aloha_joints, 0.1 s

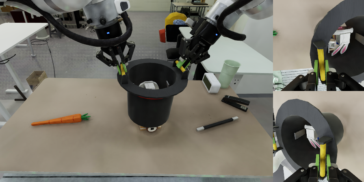R joints 0 -16 13 -121 36 104 -4, 442 -171 284, -8 50 -86, 13 -85 -51, 12. L joints 0 -15 -32 -115 -20 111 -31, 406 51 287, 4 -25 -97, 15 -96 25, 12. Camera -64 7 562, 78 -1 -62, -1 -100 1
[0.006, -0.264, -0.567, -2.007, -0.352, 1.934, -0.548, 0.15, -0.003, -0.271, 0.221, -2.112, 0.626, 1.823, -0.070, 0.15]

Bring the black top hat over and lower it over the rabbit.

[0.005, -0.265, -0.571, -2.050, -0.358, 1.977, -0.536, 0.00, 0.000, -0.266, 0.225, -2.149, 0.636, 1.862, -0.092, 0.00]
